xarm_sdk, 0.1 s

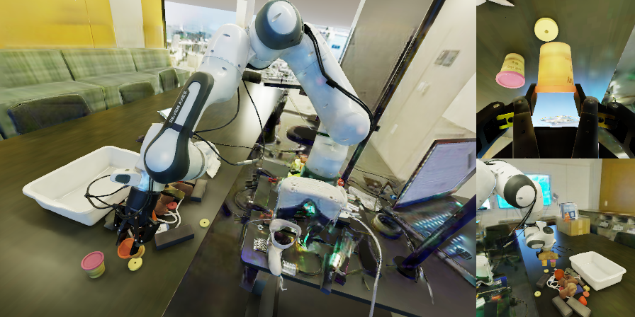R 486 411 118, 4 55 -84, -98 18 7, 50. Camera 183 647 634, 16 -83 -53, -95 -28 15
arm.set_servo_cartesian([485.6, 410.7, 118.1, 175.0, 32.8, -103.2])
arm.set_gripper_position(484)

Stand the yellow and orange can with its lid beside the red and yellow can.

arm.set_servo_cartesian([491.0, 456.7, 117.9, 177.0, 43.3, -95.8])
arm.set_gripper_position(98)
